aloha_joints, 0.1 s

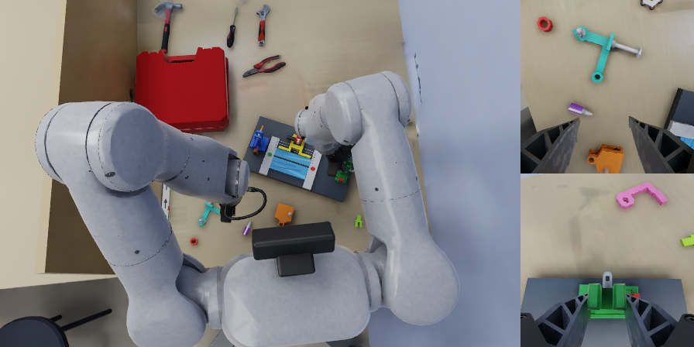R joints 23 -99 -87 -94 -68 -40 -22, 323 -253 71, -24 -47 -85, -90 43 2, 24. L joints -52 -84 65 -136 88 -20 9, 229 100 154, 0 1 -100, 98 -19 0, 44. Camera 22 50 1057, 30 -3 -95, -10 -99 0
[-0.899, -1.469, 1.142, -2.374, 1.537, -0.349, 0.153, 0.54, 0.399, -1.732, -1.523, -1.638, -1.180, -0.703, -0.391, 0.29]

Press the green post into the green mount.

[-0.899, -1.469, 1.142, -2.374, 1.537, -0.349, 0.153, 0.56, 0.398, -1.729, -1.524, -1.638, -1.174, -0.698, -0.394, 0.51]
